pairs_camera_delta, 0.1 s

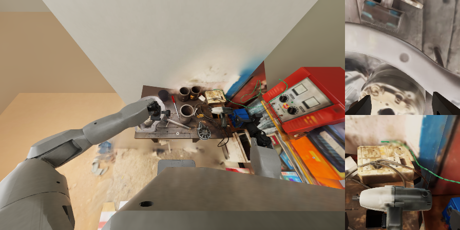R 521 10 712, 3 -69 72, 100 1 -3, 89. L -119 10 762, 0 29 96, -3 96 -29, 51. Base. Camera 924, 0 -44 -90

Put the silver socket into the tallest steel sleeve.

R: position x=+0 y=+0 z=+0 rotation rx=-0.1 ry=+0.0 rz=+0.1 grip=-1 | L: position x=+21 y=+13 z=+4 rotation rx=+0.0 ry=-0.3 rz=-2.2 grip=-1 | base forward=+0 left=+0 turn_left=+0.0
